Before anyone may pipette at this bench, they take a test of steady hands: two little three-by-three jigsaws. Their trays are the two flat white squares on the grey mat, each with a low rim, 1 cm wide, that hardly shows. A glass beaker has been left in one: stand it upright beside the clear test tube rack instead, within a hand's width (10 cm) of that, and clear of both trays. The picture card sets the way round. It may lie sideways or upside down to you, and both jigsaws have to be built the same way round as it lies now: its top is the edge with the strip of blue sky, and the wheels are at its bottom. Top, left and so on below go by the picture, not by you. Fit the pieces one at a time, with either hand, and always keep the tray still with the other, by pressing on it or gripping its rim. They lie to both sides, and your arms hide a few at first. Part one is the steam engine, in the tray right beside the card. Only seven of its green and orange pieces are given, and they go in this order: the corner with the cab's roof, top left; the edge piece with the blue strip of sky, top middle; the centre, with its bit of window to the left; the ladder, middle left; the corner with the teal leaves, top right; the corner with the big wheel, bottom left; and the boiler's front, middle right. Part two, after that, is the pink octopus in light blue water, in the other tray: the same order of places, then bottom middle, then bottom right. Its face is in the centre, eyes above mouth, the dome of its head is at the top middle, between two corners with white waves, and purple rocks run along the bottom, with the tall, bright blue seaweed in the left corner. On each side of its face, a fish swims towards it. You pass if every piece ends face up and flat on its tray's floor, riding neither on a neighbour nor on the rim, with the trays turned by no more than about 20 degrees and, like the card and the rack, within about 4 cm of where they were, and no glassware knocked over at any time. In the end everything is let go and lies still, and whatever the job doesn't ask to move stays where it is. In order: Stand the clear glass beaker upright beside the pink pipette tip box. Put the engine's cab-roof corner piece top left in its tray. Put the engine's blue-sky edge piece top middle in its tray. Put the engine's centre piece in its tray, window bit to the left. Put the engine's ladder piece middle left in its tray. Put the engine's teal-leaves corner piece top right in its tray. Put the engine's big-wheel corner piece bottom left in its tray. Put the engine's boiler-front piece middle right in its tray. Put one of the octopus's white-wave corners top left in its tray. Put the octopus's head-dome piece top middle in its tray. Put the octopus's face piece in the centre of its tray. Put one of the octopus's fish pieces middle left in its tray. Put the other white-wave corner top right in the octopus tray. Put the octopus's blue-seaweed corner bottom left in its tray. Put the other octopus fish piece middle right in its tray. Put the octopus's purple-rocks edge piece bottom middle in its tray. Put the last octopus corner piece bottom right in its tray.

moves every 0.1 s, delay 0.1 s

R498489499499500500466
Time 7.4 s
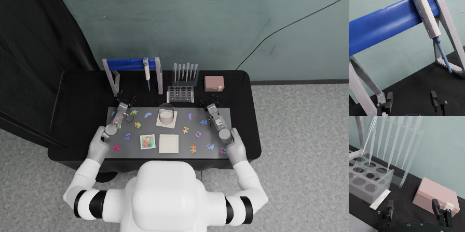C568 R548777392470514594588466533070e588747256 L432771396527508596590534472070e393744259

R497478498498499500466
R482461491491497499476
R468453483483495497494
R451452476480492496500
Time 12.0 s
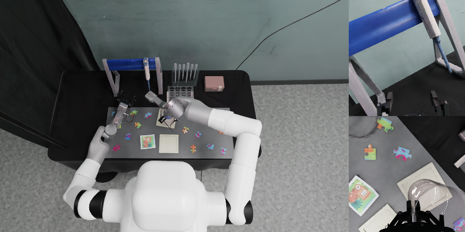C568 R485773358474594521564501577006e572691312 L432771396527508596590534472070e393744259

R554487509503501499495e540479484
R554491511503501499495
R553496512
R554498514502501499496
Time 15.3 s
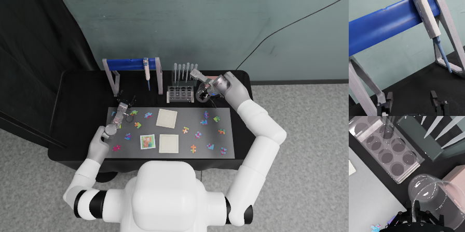C568 R539772394475592530564492576006e584683306 L432771396527508596590534472070e393744259

R507515492497501497496
R507515492497501497496
R508515491497500498496
R508515491497500498496
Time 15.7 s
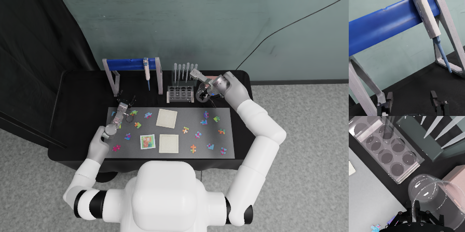C568 R539772394476592530564492576006e584683306 L432771396527508596590534472070e393744259

R508510491497501497496
R508506491496501497496
R508503491495501496496
R507500494495500496495
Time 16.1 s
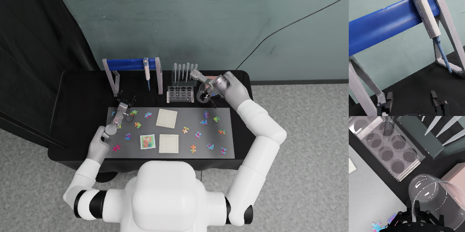C568 R541772392478593528565493576006e584683306 L432771396527508596590534472070e393744259

R503499497496499495496
R502499499497500495496
R500499500498500497496
R500499501498500498496
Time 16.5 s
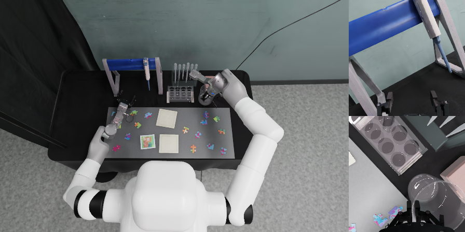C568 R542772390483596522564494577006e581682307 L432771396527508596590534472070e393744259

R500499502
R499499502
hold
hold
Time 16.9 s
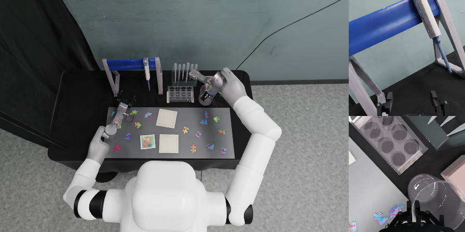C568 R542772391484597520564494577006e580681308 L432771396527508596590534472070e393744259

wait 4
R500500500
R500501500
hold
hold
R500501500501500500522
R500501500501500500522
R499501499500500501518
hold
hold
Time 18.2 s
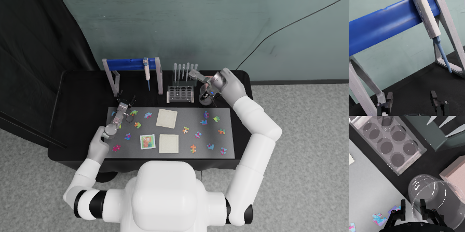C568 R542772391484596521564493577026e580681308 L432771396527508596590534472070e393744259

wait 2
R500495500
R500490500
R500480501
R500474501
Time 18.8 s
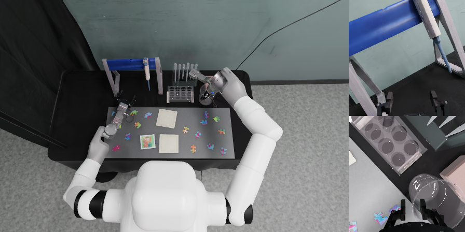C568 R542770391484596521564494577026e580680308 L432771396527508596590534472070e393744259

R501475501
R501478501
R502487501
R502495501
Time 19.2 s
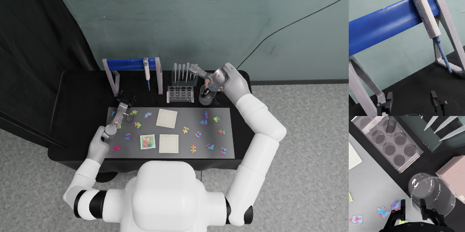C568 R541761391483596521564494577026e581676307 L432771396527508596590534472070e393744259

hold
hold
hold
R497499491501500502474 L502500495497507500481
R492499481503501505474 L503501490493515501481
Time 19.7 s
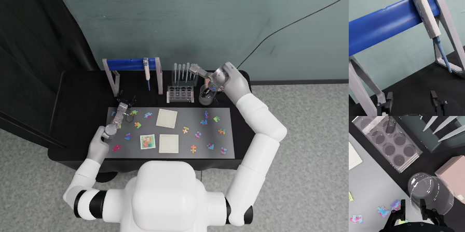C568 R542761390483596522564494576016e585676304 L433771395531510595589533467064e390742259

R481498460507501511485 L502499481488528505487
R473498445510501516500 L504498475485538507500
R470500434510500518500 L499496476485541512500
R470500434510500517500 L500498477487541514500
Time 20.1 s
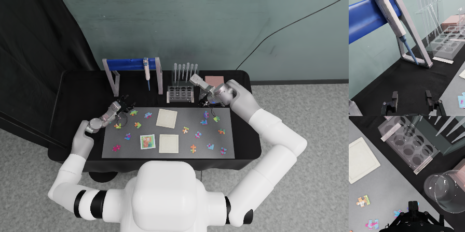C568 R534760375470589535567494574000e600680293 L437773385566529569563529428052e381733264

R470501434511501516500 L500494481490540515500
R471502434511501516500 L501496483491541517500
R471509433510500516500 L505494486495542518500
R473515434509501516500 L506493488498541518500
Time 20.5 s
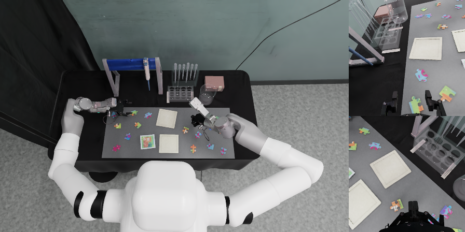C568 R520760349450569553570495571000e614689273 L439773373583555509496523403052e384721287

R474524434508501515500e510523473 L501498484501544523500e531396580
R475530435508501514500e503526486 L494502477505550530500e555390580
R486524457502500509500 L481501485505543527500e562399571
R487534460498500505500 L468496489511550532500e568405562
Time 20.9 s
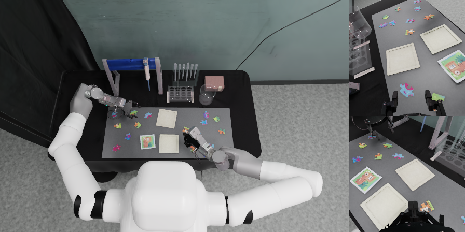C568 R511766330441552562571497570000e616697265 L449774366579559484466521409052e390706303

R484538462504501505500 L456494493517559537500e571413552
R484553458499499503500 L454489498525566538500e567423541
R490554470497499501500 L460486500528569535500e553428527
R495537486 L477487501526562526500e522447509
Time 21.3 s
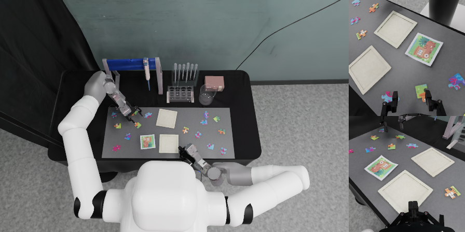C568 R506781317439546564572499569000e613706270 L445777361541583461416517449052e405689316

R498525491 L497495492521554514500e489474495
R499511498 L508503490522553506500e467496487
R499505499 L513505492525557501500e456511481
L516509495528561496500e451517476
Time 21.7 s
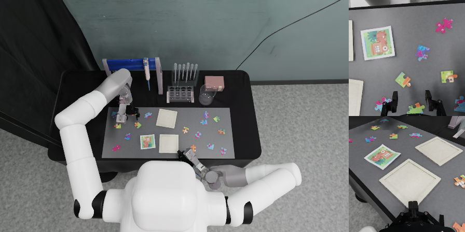C568 R505789315438546564572500570000e610711273 L439777359502596471400504508052e406678316

L518512496529564493500e449522472
L519525497524552493500e464523480
L519537497518540494500e479524488
L517537496512528495500e491518494
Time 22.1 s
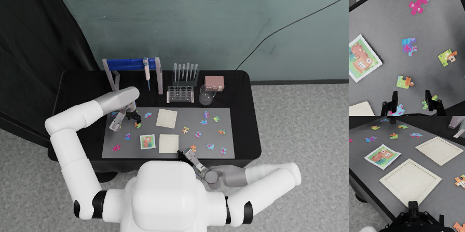C568 R505789315438547564572500570000e609712274 L442783358497600492414501551052e397682312

L513532493506517497500e500511500
L505516492500505499500
L500503499
hold
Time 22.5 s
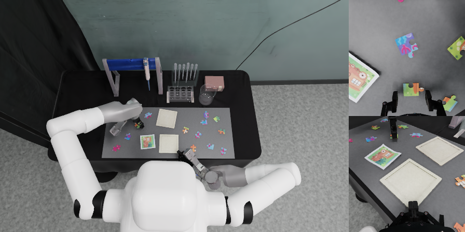C568 R505789315438547564572500570000e609712274 L445792356500600500426500567052e395686312

hold
hold
R499504501 L497505501
R498508502 L495511502
R497508503 L496511500
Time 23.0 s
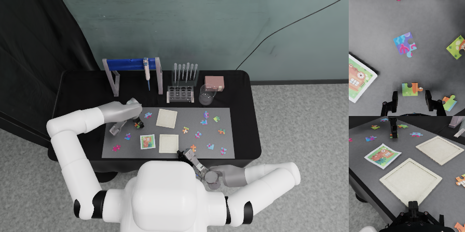C568 R504790315438547563572500570000e609712274 L445793357500600500426500567052e395686312

R497507503 L499508498e508492505
R498505502 L501505499e509488506
R499504501 L498502501
R500503501 L498502500
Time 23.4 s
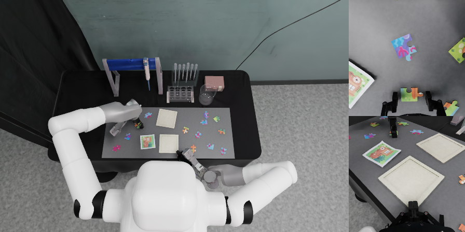C568 R504793316438547563572500570000e607714276 L445796357501600500426500567051e397685313

R500502501 L499502499
R500502500 L499502499
R501502500 L499502499e503496502
R501502500 L499502499e503496502
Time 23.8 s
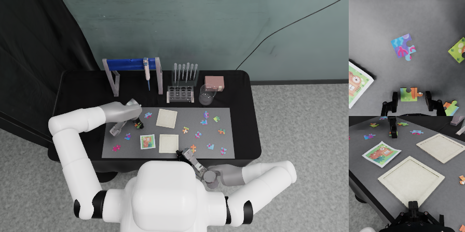C568 R503793316438546564572500570000e607715276 L445796357501600500426500567051e398684313

R501502500 L498502499
R501502500 L499502499
R501502500 L499502499
L499502499
L499502499
L499502499
L499502499
L499502499
L499502499
L499502499
L499502499
L499502499
R501501500 L499502499
R500500500 L499501499
L499501498500499501481
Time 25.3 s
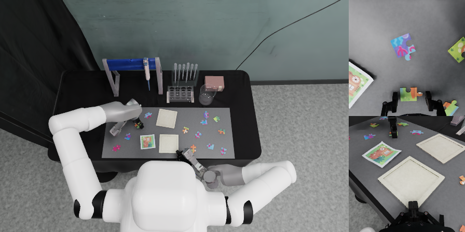C568 R503793316438546564572500570000e607715276 L445796357500600500426500567051e398683313

L499502498500499501481
L500501498499500500487
L500500499499500500494
L500501498500500500494
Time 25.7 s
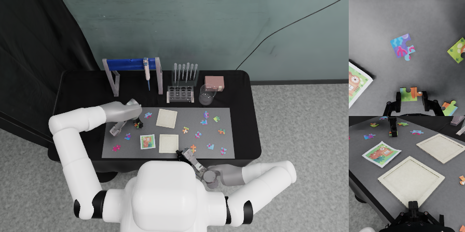C568 R503793316438546564572500570000e607715276 L444796357500600500425500566039e399683313

L500501498500500500494
L500501498500500500504
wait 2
L504492497
L507483496500498500500
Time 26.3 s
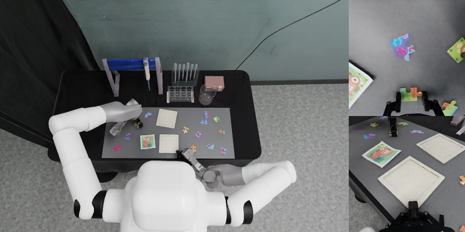C568 R503793316438546564572500570000e607715276 L444796357500600500425500567039e399683314

L527478492500489500500
L545479488501482500500
L558487483501481499500
L557494482501480500500
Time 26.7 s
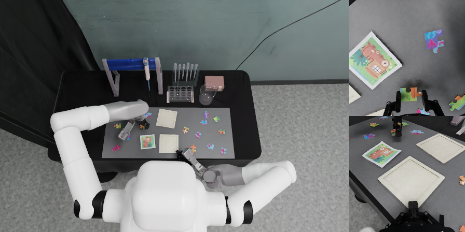C568 R503793316438546564572500570000e607715276 L456790352500600500414500551039e402680315

L557497481500480500500
L558498480500480500500
L557499480500479500500
L557499479499479500500
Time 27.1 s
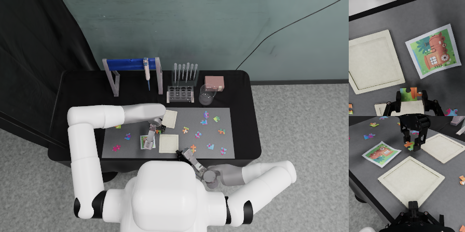C568 R503793316438546564572500570000e607715276 L479789344500600501402500521039e415681319

L550504481499487500500
L543510483499495500500
L525512489
L512511494
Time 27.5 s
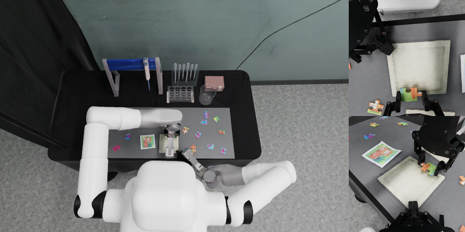C568 R503793316438546564572500570000e607715276 L496792337500600501400500505039e428686321

L503506498
L500502498
hold
hold
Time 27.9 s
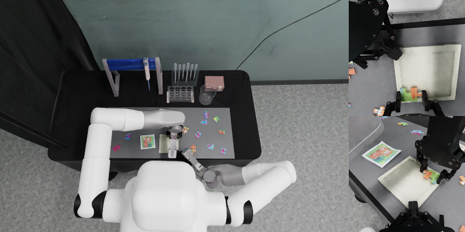C568 R503793316438546564572500570000e607715276 L498794337500600500400500505039e431688321

L499498499
L498497498
L498498498
L497500498
L498500499
hold
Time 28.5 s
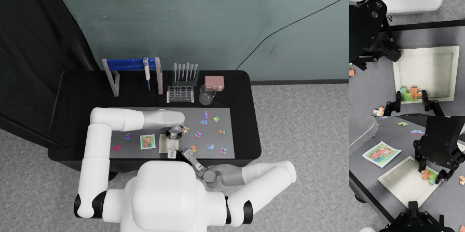C568 R503793316438546564572500570000e607715276 L498794336500600500400500505039e430688321

hold
hold
hold
hold
hold
hold
hold
hold
hold
L500501500
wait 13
L500501500
hold
hold
hold
hold
hold
hold
hold
hold
hold
hold
L500500500500500500514
L500500500500500500509
L500500500500500500505
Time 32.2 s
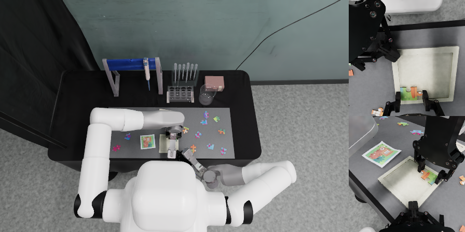C568 R503793316438546564572500570000e607715276 L498794336500600500400500505044e430688321

hold
hold
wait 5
L497492502500496500494
L493483504500493500494
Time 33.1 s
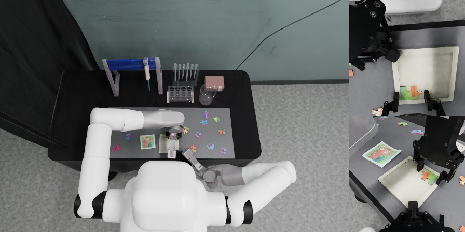C568 R503793316438546564572500570000e607715276 L497794336499600500400499504046e429688321

L478480515501477500500
L465482524501464499500
L457490528500458499500
L456496528500457500500
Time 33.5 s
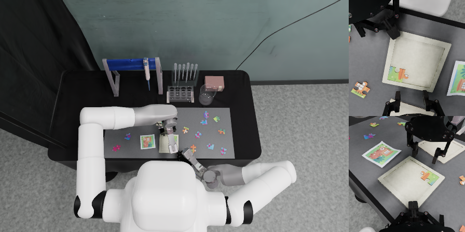C568 R503793316438546564572500570000e607715276 L488788342500600500405500467042e420686320

L456499527500456500500e473499493
L456499526500456500500e474499492
L454499528500457500500
L455499528500457500500
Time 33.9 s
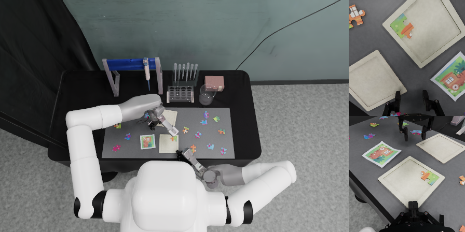C568 R503793316438546564572500570000e607715276 L471788354499600500443500418042e409686318

L455500527500456500500
L457499527500456499500
L456499527500456499500
L456500527500456500500
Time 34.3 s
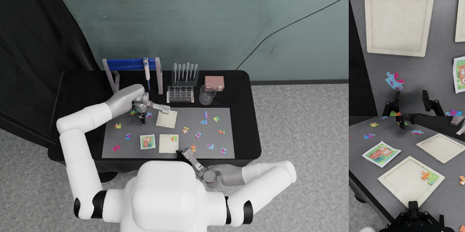C568 R503793316438546564572500570000e607715276 L453787365499600500502500400042e401690314

L460505523500472500500
L465509521500487499500
L478511512500495499500
L489512505
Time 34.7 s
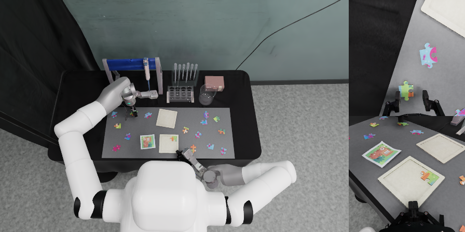C568 R503793316438546564572500570000e607715276 L439790375500600500535500406042e399694313

L498508500
L500502500
hold
hold
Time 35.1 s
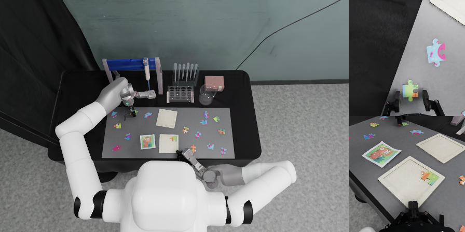C568 R503793316438546564572500570000e607715276 L437792375500600500536500407042e399696313

L500505501500500500494
L500510501500499500494
L500510500
L501506500
L501503500
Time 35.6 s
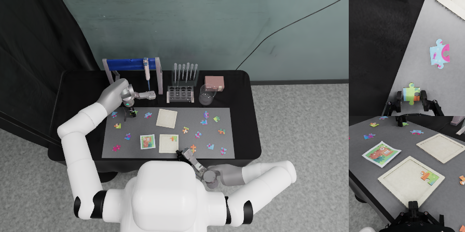C568 R503793316438546564572500570000e607715276 L436795376499600500537500407036e400697313

L501502500
L501501500500500499486
L501502499500500499486
L500501499499500500490
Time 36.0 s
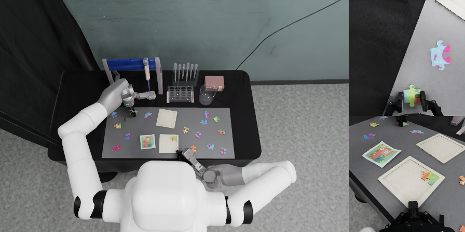C568 R503793316438546564572500570000e607715276 L437796376500600500537500407030e401698313

L500500499499500500494
L500500499500500500494
L500500499500500500494
L500500499500500500504
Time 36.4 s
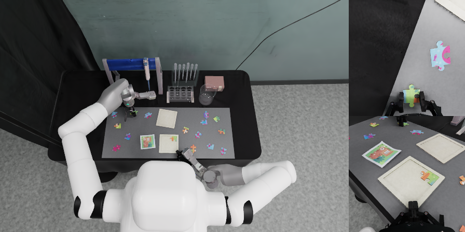C568 R503793316438546564572500570000e607715276 L437796376500600500536500407028e401698313

hold
hold
L503491497
L506481495500502500500
L523478486500520500500
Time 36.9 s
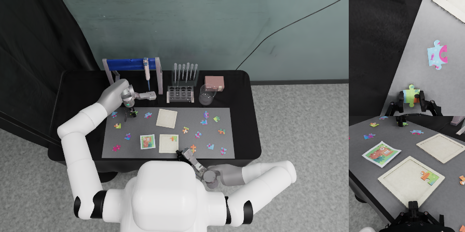C568 R503793316438546564572500570000e607715276 L438793374500600499536499407028e400695313

L536481477501536500500
L545490469500544500500
L544495468500545500500
L545498467500545500500
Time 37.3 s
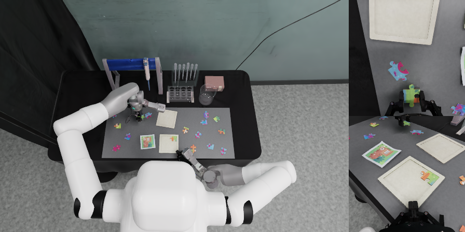C568 R503793316438546564572500570000e607715276 L451789365500600500487500401028e400690314

L545498468500545500500
L545499468500545500500
L545499468501545500500
L546499467501545500500
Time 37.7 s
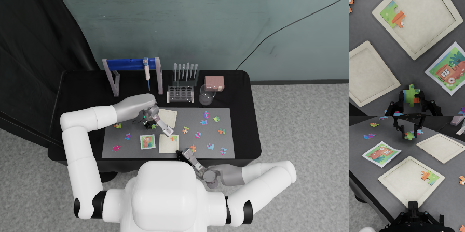C568 R503793316438546564572500570000e607715276 L469789351500600500430500429028e407686317

L546499467500545500500
L546499468500545500500
L546499468501545500500e540490508
L542504470500527500500e537498506
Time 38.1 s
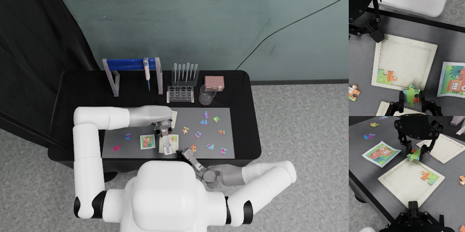C568 R503793316438546564572500570000e607715276 L487789337500600500401500486028e419684320

L537509474500509501500
L523513484
L513513491
L504508498
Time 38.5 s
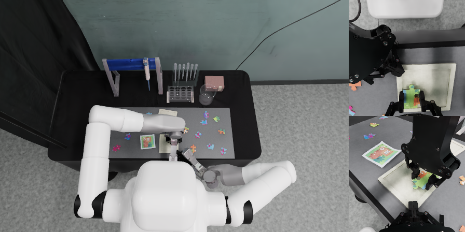C568 R503793316438546564572500570000e607715276 L498792328500600500400500502028e430685321

L501503499
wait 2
L501501501
L500503501
L500503500
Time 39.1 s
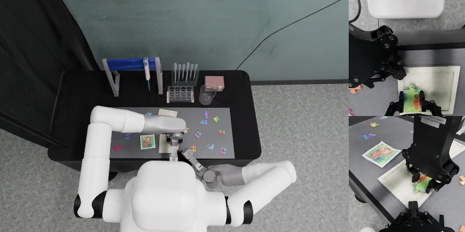C568 R503793316438546564572500570000e607715276 L499794328500600500400500501028e431686321

hold
hold
hold
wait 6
L500500500500500500514
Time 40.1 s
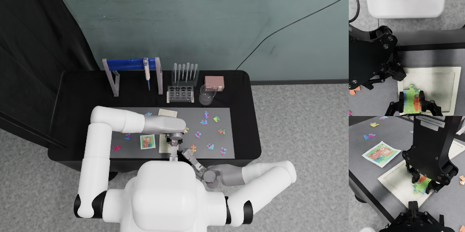C568 R503793316438546564572500570000e607715276 L499794328500600500400500502028e431686321

L500500500500500500508
L500500500500500500505
hold
hold
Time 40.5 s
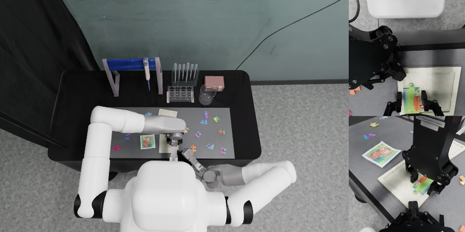C568 R503793316438546564572500570000e608713275 L499794328500600500400500502037e430685321

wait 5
R504492499503497496500 L495490500
R507483497506495493500 L491480500
R516477496518488485500 L477475499503491497464
R522475495527481477500 L466476497506483494464
R526483497529480473540 L470486494507470488476
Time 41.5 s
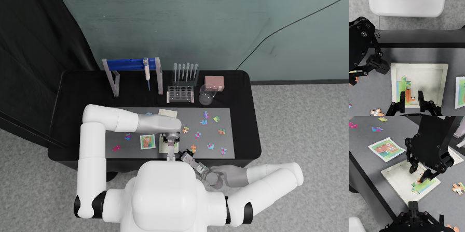C568 R508789313438547563559475577000e611709272 L493788327502600503400503493015e422683320

R523486499529479473540e516480472 L481494494509459483500
R520492500519478468532e515480471 L486499490507456479500
R519496502510480463513 L488500487504458476500
R512490507507477464500 L488501487501458474500
